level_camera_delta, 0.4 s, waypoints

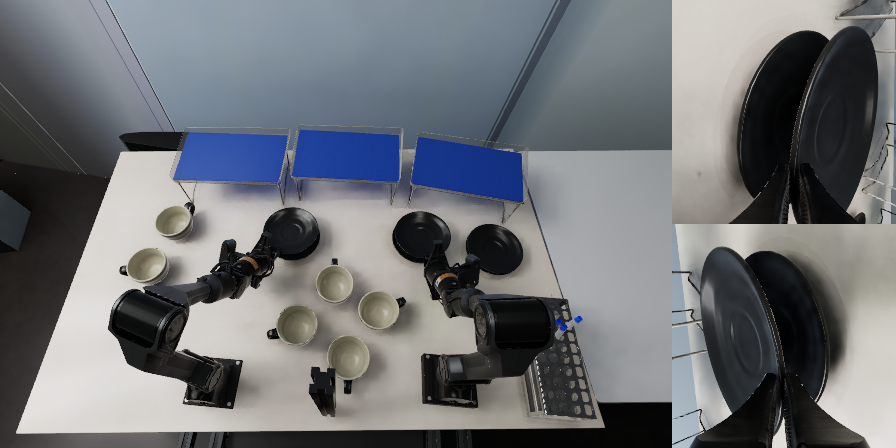R 251 914 426, -5 62 79, 5 79 -61, 5. L -171 914 449, 38 61 70, 28 -80 54, 5. Camera 986, 0 86 50, 100 0 0

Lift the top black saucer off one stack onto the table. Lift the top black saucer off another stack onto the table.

R498488506505500501495 L502487504504500498495
